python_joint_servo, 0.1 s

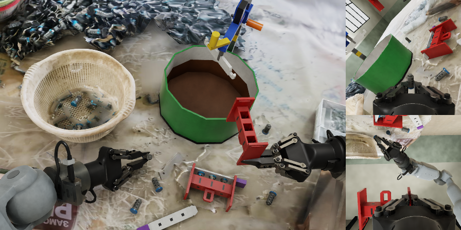R joints 4 17 -69 101 -105 -29 57, 345 -64 202, -4 100 0, -100 -4 0, 5. L joints 55 -29 5 -107 3 -15 20, 441 100 44, 47 -81 -36, -72 -12 -68, 14. Camera 9 197 851, 55 -17 -82, -9 -99 14
right.servo_j([0.076, 0.288, -1.197, 1.763, -1.839, -0.498, 0.994])
right.gripper.move(0.005)
left.servo_j([0.954, -0.507, 0.094, -1.864, 0.052, -0.259, 0.348])
left.gripper.move(0.014)

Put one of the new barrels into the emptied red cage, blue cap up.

right.gripper.move(0.000)
left.servo_j([0.951, -0.494, 0.116, -1.874, 0.458, -0.363, 0.198])
left.gripper.move(0.000)
